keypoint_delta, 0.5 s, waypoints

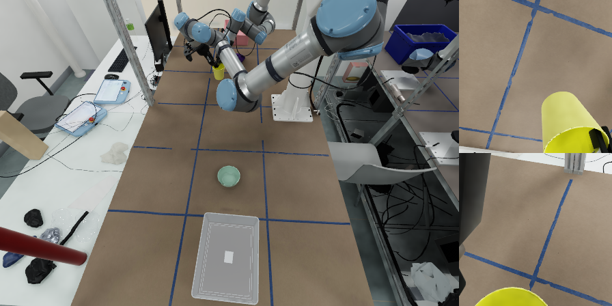R -83 746 1217, -45 86 -23, -29 10 95, 7. L -88 690 1135, 45 86 24, -29 -10 95, 26. Camera 1004, 0 82 58, 100 0 0

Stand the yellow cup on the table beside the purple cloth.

R502580652498500506502499493 L499496501498500505501502496
